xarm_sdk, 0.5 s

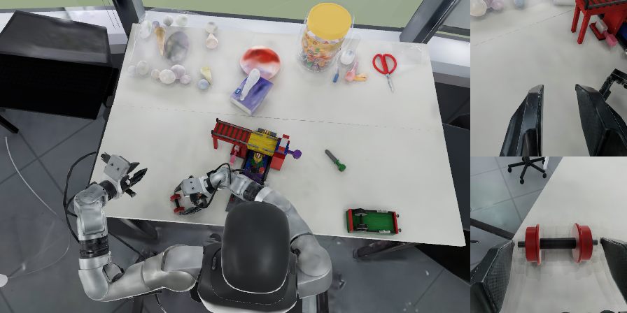R 195 211 34, -37 78 -50, 91 43 0, 71. L 244 311 174, 75 -43 -51, -50 -87 -1, 25. Camera -41 37 993, 39 2 -92, 9 -100 2
right.set_servo_cartesian([195.0, 211.1, 33.7, -179.5, -60.1, 114.7])
right.set_gripper_position(706)
left.set_servo_cartesian([244.2, 311.0, 173.9, -179.4, -59.6, -30.2])
left.set_gripper_position(245)

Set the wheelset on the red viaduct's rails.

right.set_servo_cartesian([194.2, 212.0, 29.7, -179.2, -59.9, 114.0])
right.set_gripper_position(708)
left.set_servo_cartesian([244.2, 310.7, 174.0, -179.4, -59.6, -30.3])
